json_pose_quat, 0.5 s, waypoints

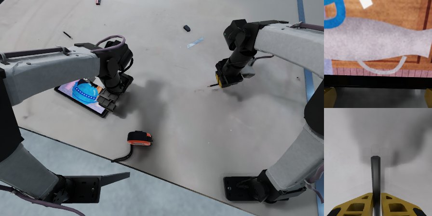R 385 -246 44, 1 1 -100, -97 -25 -1, 6. L 336 172 26, 8 10 -99, 90 -44 3, 94. Camera 69 2 561, 37 -1 -93, -1 -100 1
{"right": {"position": [0.385, -0.246, 0.044], "rotation": [0.007, -0.791, 0.612, -0.002], "gripper": 0.006}, "left": {"position": [0.336, 0.172, 0.026], "rotation": [0.020, -0.847, -0.528, -0.060], "gripper": 0.094}}

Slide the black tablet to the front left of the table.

{"right": {"position": [0.384, -0.292, 0.056], "rotation": [0.011, -0.799, 0.601, -0.005], "gripper": 0.000}, "left": {"position": [0.373, 0.238, 0.015], "rotation": [0.057, -0.797, -0.599, -0.060]}}
